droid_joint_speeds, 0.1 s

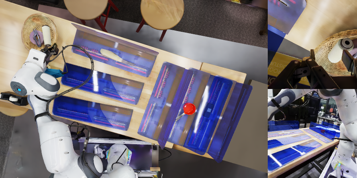R joints 31 30 -4 -93 -30 150 33, 722 338 111, 55 -3 -84, -23 96 -18, 53. Camera 650 -110 1101, -16 0 -99, 0 -100 0

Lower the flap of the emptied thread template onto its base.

[-0.16, -0.25, 0.06, -0.35, 0.06, 0.10, -0.08, 0.38]
